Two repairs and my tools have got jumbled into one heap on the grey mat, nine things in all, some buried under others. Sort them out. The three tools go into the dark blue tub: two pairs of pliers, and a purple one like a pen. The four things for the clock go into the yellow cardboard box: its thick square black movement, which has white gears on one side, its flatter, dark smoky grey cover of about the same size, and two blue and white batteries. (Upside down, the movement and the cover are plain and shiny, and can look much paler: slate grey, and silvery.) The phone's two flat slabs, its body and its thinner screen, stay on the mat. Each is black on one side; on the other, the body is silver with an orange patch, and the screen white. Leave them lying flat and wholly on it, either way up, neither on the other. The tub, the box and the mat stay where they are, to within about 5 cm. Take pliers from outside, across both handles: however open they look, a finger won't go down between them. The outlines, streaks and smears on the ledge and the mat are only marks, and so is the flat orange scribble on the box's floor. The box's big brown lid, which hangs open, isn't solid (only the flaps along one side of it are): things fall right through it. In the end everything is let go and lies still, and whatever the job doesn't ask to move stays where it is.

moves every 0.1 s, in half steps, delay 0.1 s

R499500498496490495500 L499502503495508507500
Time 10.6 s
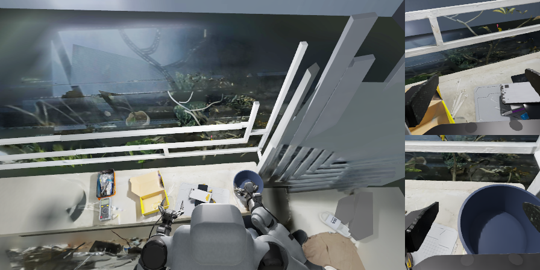C556 R562816378489557581599499514101e629780243 L461815351517526595598505481100e431763198

R496502497491482491500 L498504505490516511500
R501498502491476486500e567422556 L495498509488524517500
R498500501489470486500e576400570 L495500509484528521500
R503502501487468482500 L494498510484528523500
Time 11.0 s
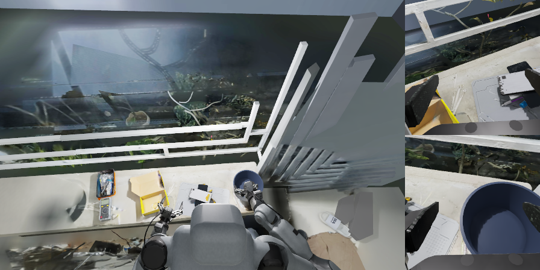C556 R561817376483562577597496525101e636772248 L461817352524534591595509471100e423762201

R501502502487468482500 L494496512486528522500
R501500502488468484500e538418564 L493498512484528523500
R503500501488470484500e531422560 L492496515485528525500
R505502502487470482500 L494494516487530524500
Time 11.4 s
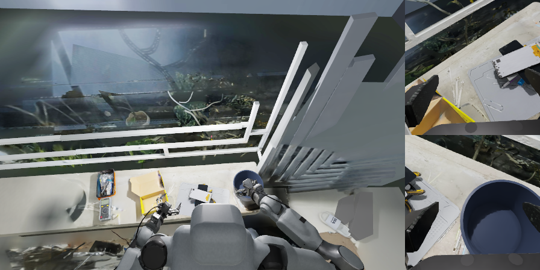C556 R560818375473572564587489549101e646755261 L460819353535550579585518451100e407760209

R502500504488468484500 L494496516486530522500
R503498507490470483500 L492498515484528523500
R507500505489470481500 L490500516484528523500
R504500500486464480500e503424565 L492500515486528522500
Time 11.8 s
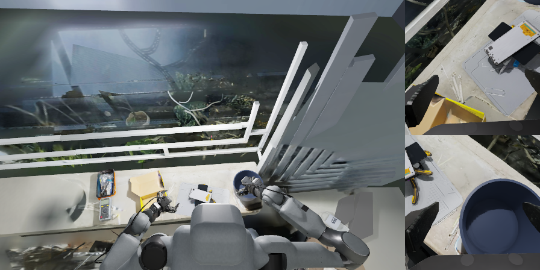C556 R559819374468580551573486567101e649743273 L459819355541565564569523432100e392757224

R509500500482460477500e495394591 L490500516486528522500e428444613
R515500499480454472500e486376604 L491502513484528521500e430428622
R522500500478450468500e480374612 L489504514483528524500
R536498501478446464500e472372613 L487504515484528523500
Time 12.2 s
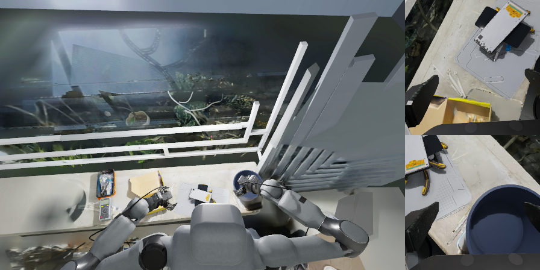C556 R554820372464585539558488581101e648733285 L458820356541580544548522415100e377745250

R549496505479448461500e464372609 L489504514484528523500
R552494511482452462500e456382601 L488508512483528524500
R541492516485462469500e452406585 L488506512483530524500
R518498509488468479500 L486506511483528524500
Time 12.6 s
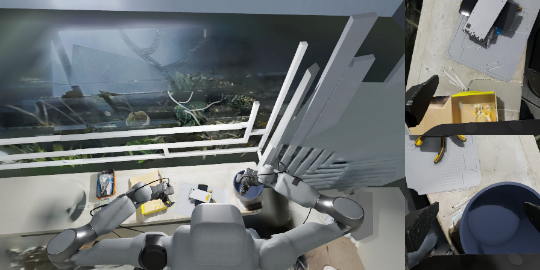C556 R557820370472595515526492596101e642716303 L457821358535590525526516405100e372728275

R506502504487468482500 L486508511483528524500
R501502502491468486500 L488508512484528521500
R500500504497468490500e456452543 L488508512484528521500
R502502499502466495500e471460523 L490506511491530518500
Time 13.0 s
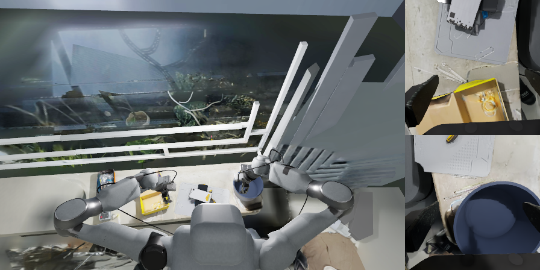C556 R558820370481598502501498600101e634706315 L455822360524597507503506400100e377710298

R502500499506464499500 L492506511496532511500e539450559
R500502496507464501500 L492506506502534504500e527464533
R497502495507464501500 L486506509506536504500
R494502492507464501500 L489506505507538501500
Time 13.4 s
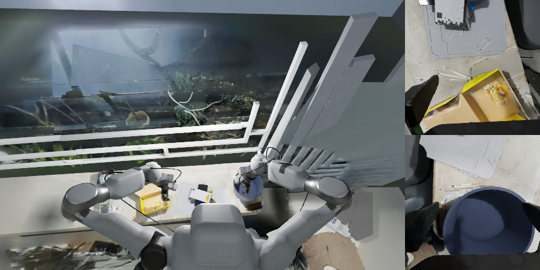C556 R558821370481598502475494597101e631702318 L455823361519598501478505403100e384701310

R496502491507464501500 L492504506508538498500
R496502491507462501500 L492504506508536498500
R496502491508462503500 L492504506506536499500
R496502491508464503500 L492504506506538499500
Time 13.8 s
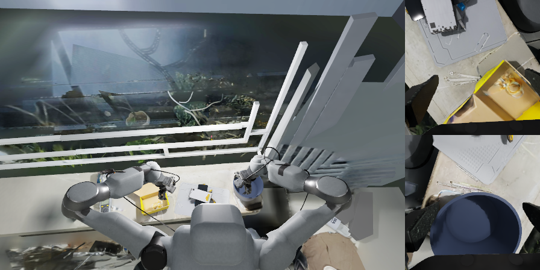C556 R558821369480598502453489588101e630701318 L454824362520598501455510411100e385700310

R496502491507464501500 L490506507508538498500
R494500492509462500500 L491508504506536499500
R495500494510462502500e507510497 L493508503506536499500
R494500492508464503500e508512494 L493506503508536498500
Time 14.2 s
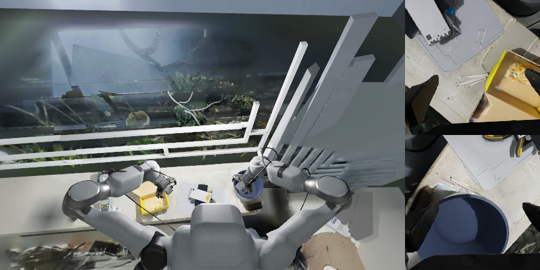C556 R557822367478598502429483568101e630701318 L452825364522598501430516431100e385699311

R495502489506464504500 L493506503508536498500
R493502490508464503500 L493508503506536499500
R493504490508464503500 L493508503506538499500
R494502492503478501500 L495504504504522498500e496510500
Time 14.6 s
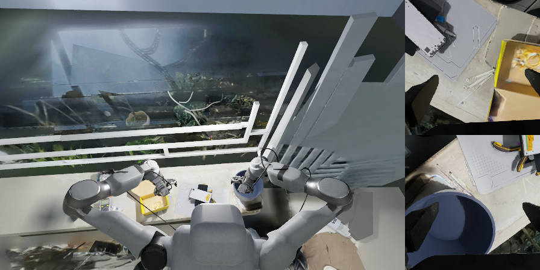C556 R557822366476597502414478545101e631702317 L451826364523597500413520454100e386700312

R497502495
hold
hold
hold
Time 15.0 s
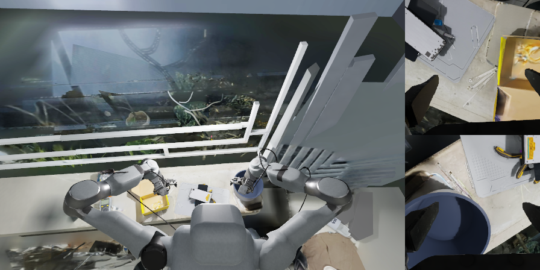C556 R556822366476597501411477540101e631702318 L451826365523597499411521459100e385701312

R487506500498512501500
R471510500498522501500
R454512498496528500500
R445514496496532500500
R444516498496534502500
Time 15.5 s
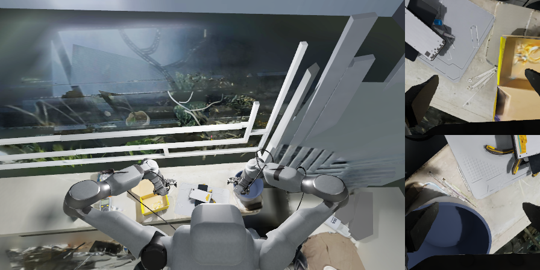C556 R550824366476597503420478555101e628702322 L451826365523597499411521459100e385701312

R445516496496536502500
R445516496496536502494
R442516495496534502494e479530535
R445516496494534501495e479534535
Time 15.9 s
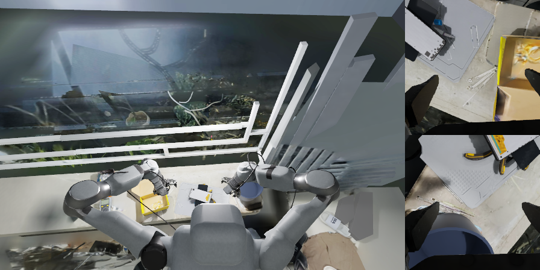C556 R539827366477597508438480576098e623705328 L451826365523597499411521459100e385701312

R443516496495534503500
R443516501496536502500
R445516500496536500500
R445516500496536502500
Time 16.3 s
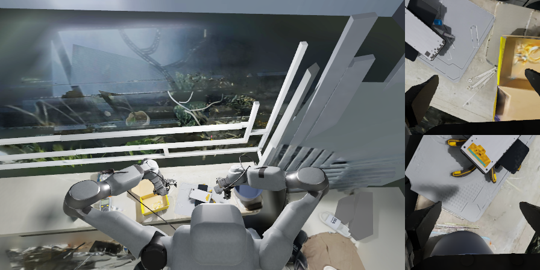C556 R528831365479597510461483590095e618711335 L451826365523597499411521459100e385701312

R445516502496536502500e452508539
R445516500496536502495e420460545
R452514507499534498495
R459514511498534496495
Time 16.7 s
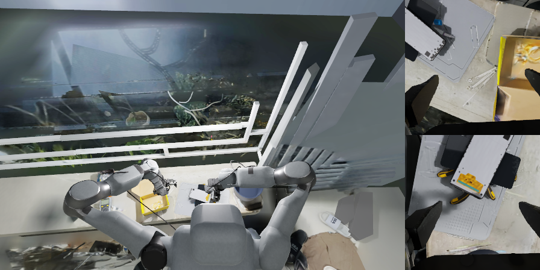C556 R515834364480597511487486598093e606711343 L451826365523597499411521459100e385701312

R454516506496536497500e414470533
R456512510499534498500e422480527
R466510512501526497500
R471508509500522500500
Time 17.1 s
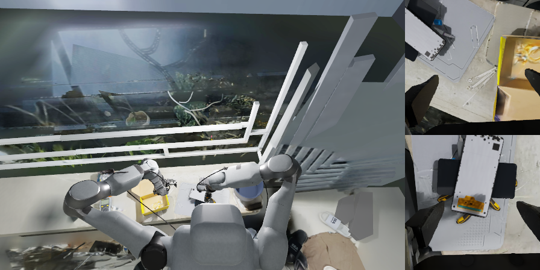C556 R506837365485598513512488599090e591707350 L451826365523597499411521459100e385701312

R481506502500512500500e461484507
R485504501500510500500e453468505
R489502510501510497500
R489502510502510499500
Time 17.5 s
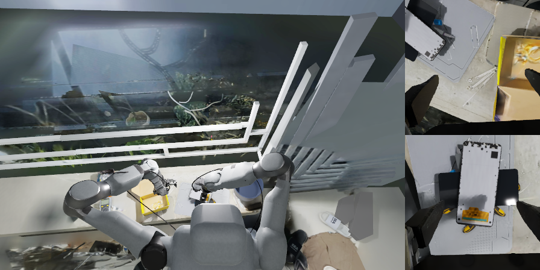C556 R501838364486598514522490597090e583705352 L451826365523597499411521459100e385701312

R486502507500510500500e463480502
R485504501498510501500e456476501
R489502510502510499500
R492502511502510499500
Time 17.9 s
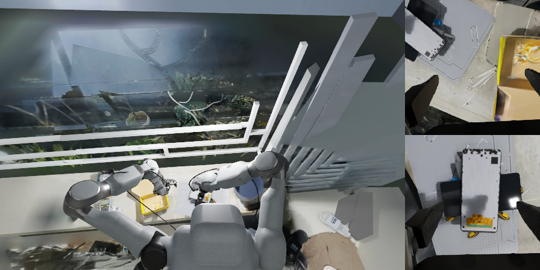C556 R498839364487598514529491595090e577703352 L451826365523597499411521459100e385701312

R493502503
R497500504e489494501
Re491492500
R502498504
